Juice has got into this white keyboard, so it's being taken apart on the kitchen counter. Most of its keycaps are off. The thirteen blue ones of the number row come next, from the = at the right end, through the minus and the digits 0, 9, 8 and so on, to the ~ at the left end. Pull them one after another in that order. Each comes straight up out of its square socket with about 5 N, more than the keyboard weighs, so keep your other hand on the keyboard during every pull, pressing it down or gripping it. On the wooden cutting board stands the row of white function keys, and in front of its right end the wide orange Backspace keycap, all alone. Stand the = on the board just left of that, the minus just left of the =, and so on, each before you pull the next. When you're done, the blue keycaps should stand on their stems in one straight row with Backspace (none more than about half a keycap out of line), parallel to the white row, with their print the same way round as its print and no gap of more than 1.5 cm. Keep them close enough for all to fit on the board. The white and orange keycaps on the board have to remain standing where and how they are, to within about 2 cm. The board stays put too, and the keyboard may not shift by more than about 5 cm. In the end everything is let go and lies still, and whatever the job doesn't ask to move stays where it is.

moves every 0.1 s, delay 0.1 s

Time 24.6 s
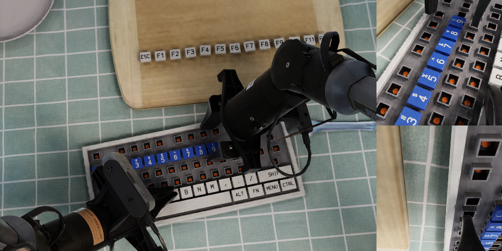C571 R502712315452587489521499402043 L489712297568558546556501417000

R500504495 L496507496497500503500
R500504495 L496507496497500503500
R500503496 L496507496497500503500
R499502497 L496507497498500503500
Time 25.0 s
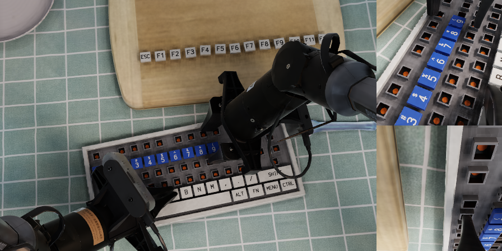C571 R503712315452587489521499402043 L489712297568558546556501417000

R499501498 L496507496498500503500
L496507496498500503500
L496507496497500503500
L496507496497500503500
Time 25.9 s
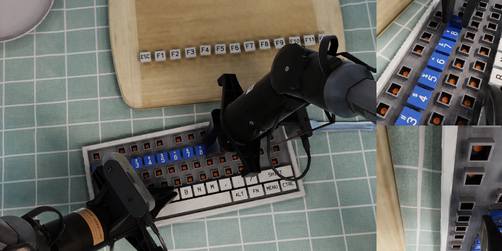C571 R502713314452587488521498402014 L489712297568558546556501417000

R500499500499500500487 L496507496497500503500
R500500500500500500487 L496507497497499503500
R498495502 L496507496498500503500
R496490504 L496507496498500503500
R497482503 L496507496498500503500
R497475503 L496507496497500503500
R506473512 L496507496497500503500
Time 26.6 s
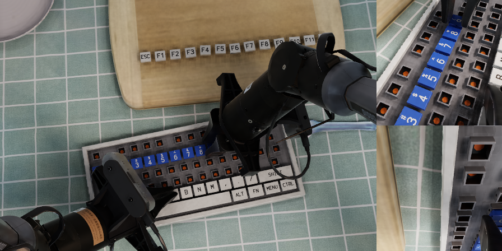C571 R502712314454588487521497402014 L489712297568558546556501417000

R516472520501501502490 L496507497497499503500
R533479544501505501490 L496507497498500503500
R548488562501507500490 L496507497498500503500
R552495569502508500490 L496507497498500503500
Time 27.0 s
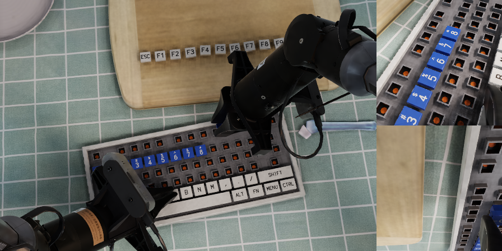C571 R507705322452587488519497402014 L489712297568558546556501417000

R551500565501507500490 L496507497497500503500
R536506544501504500490 L496507497497499503500
R522509526 L496507497497499503500
R510511511 L496507497498500503500
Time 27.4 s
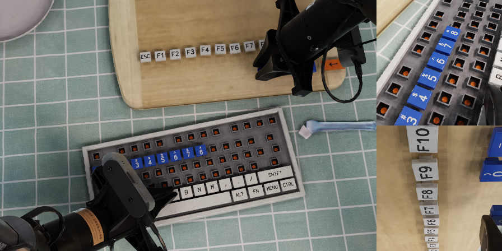C571 R522707342451587492511497401014 L489712297568558546556501417000

R504511505 L496507497498500503500
R501505504 L496507497498500503500
R501501505 L496507497497499503500
R501499505 L496507497497499503500
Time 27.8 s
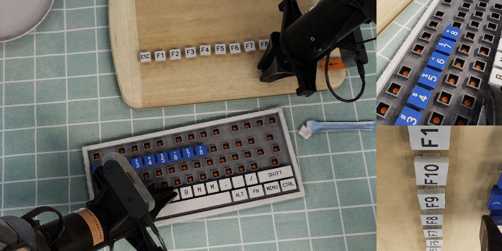C571 R523710342451587490512496401014 L489712297568558546556501417000

R501498506 L496507497497500503500
R501498506 L496507497498500503500
R501498505 L496507497498500503500
R501499505 L496507497498500503500
R501499504 L496507497497499503500
R501499503 L496507497497500503500
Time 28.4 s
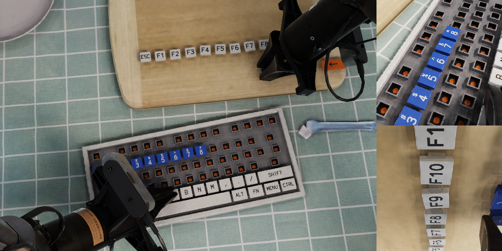C571 R523710343451587492512497401014 L489712297568558546556501417000

R501499501 L496507497497500503500
L496507497498500503500
L496507497498500503500
L496507497498500503500
R500499500500500500517 L496507497497499503500
R500499500500500500517 L496507497497499503500
R500492500500500500512 L496507497497499503500
